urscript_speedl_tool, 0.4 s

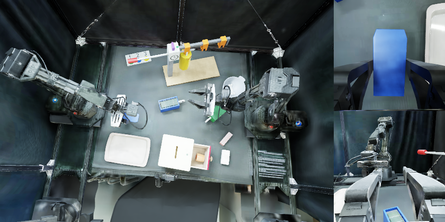R 107 836 305, -92 -38 8, 9 -1 100, 33. L -188 967 244, 36 93 -6, -15 -1 -99, 43. Camera 1054, 0 96 27, 100 0 0

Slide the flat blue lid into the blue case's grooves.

speedl(in_tool([0.001, -0.001, 0.038, -0.03, 0.05, -0.02]), a=5) # right
rq_move(121) # right
speedl(in_tool([0.096, -0.032, -0.020, 0.02, 0.47, -0.01]), a=5) # left
rq_move(255) # left
